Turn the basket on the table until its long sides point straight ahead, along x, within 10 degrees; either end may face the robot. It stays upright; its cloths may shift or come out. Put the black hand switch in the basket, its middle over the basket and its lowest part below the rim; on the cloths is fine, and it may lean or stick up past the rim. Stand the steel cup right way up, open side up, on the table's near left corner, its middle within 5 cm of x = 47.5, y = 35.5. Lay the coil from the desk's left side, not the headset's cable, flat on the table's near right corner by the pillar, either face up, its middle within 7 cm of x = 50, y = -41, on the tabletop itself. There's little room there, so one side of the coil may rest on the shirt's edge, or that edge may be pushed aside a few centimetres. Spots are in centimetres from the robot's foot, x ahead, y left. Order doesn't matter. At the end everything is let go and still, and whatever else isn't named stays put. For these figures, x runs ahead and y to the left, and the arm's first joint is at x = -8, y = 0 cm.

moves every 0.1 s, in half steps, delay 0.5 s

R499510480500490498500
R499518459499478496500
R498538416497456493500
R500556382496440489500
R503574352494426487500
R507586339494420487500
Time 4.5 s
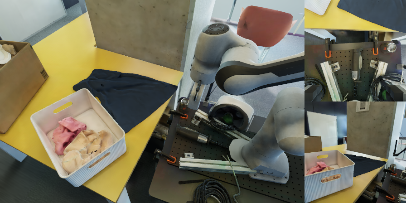C550 R546637373501600500537500593077e653553330

R512594338492418488500
R517598341492418488500
R524602346492420488500
R530602351492420486500
R537606356492424488500
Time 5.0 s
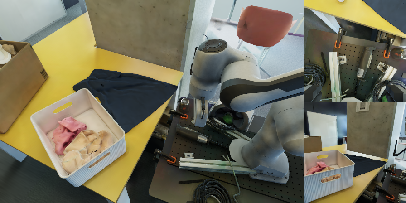C550 R545644354506600501504499600077e653552334

R542606361492426488500
R541616377492436488500
R539622391494442489500
R528628422496460489500
R517630446495474491500
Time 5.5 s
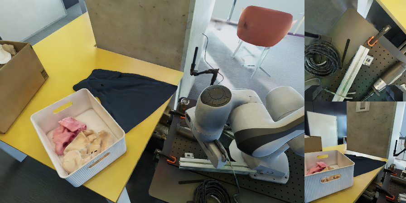C550 R549660326510599502454503589077e645549340

R509620469495486491500
R505606485497492491500
R504582490499496492500
R499562492499496494500
R495538495
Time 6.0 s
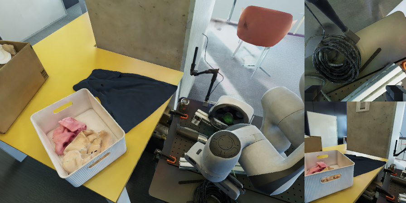C550 R554679307511599504428505569077e626546338

R494524497
R494514499
R496510499
R496510499
R498510500
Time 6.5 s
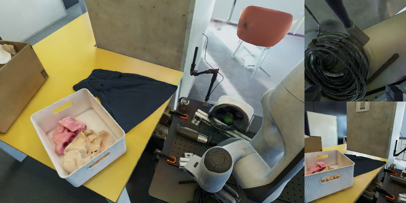C550 R555692305514599502426509567077e608547333

R498510502
R498510502
R498510502
R498510502
R498510502
R498510500
R498510498
R500508498
R500504498
hold
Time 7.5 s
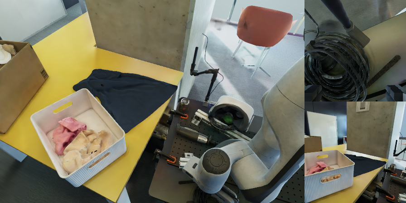C550 R555693305514599503426509567077e605547333

hold
hold
R500514498
R500526498
R502548498
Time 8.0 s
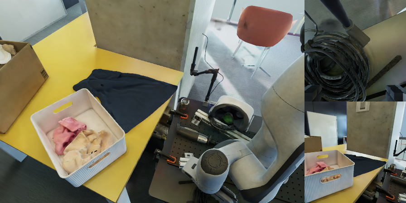C550 R554694305515599503426509567077e603548332

R504568499
R504576499
R502580500
R500566500
R498552498
R499532494
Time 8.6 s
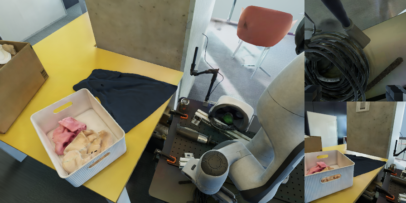C550 R555699305513599503424508565077e596550331

R497514491
R497504493
R499498496
R498496498504502503491
R500496498504502503491
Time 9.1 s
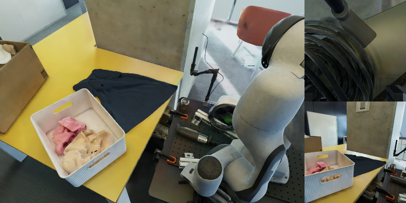C550 R555710306516599502425510565077e583556329

R500496498504502503483
R501496496502502502483
R501496496502504502483
R503496496502504500483
R503496496502504500491
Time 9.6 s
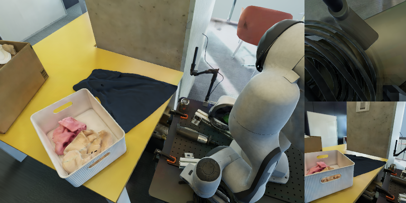C550 R555710306515599502425510565062e581557328

R503496496502504500483
R503496496502502500491
R503496496502502500491
R502482500502502500491
R503470505
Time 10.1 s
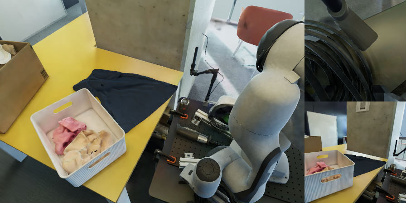C550 R555710306515599502425510565041e582557328

R504444513504502499490
R505418519505502497490
R503388529505502497490
R504366537503500496490
R505374539
